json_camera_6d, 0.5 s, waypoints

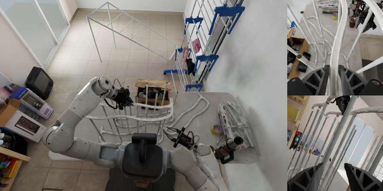R 164 247 1065, -88 -44 20, 46 -88 11, 36. L -77 53 986, 61 42 67, 3 83 -55, 14. Camera 1379, 1 -56 -83
{"right": {"position": [0.164, 0.247, 1.065], "rotation": [-0.129, -0.188, -0.974, 0.464, -0.879, 0.109], "gripper": 0.036}, "left": {"position": [-0.077, 0.053, 0.986], "rotation": [0.789, -0.360, -0.498, 0.031, 0.833, -0.553], "gripper": 0.014}}

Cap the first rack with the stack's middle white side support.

{"right": {"position": [0.164, 0.247, 1.065], "rotation": [-0.128, -0.189, -0.974, 0.464, -0.879, 0.109], "gripper": 0.036}, "left": {"position": [-0.078, 0.054, 0.990], "rotation": [0.788, -0.376, -0.487, 0.031, 0.815, -0.579], "gripper": 0.000}}
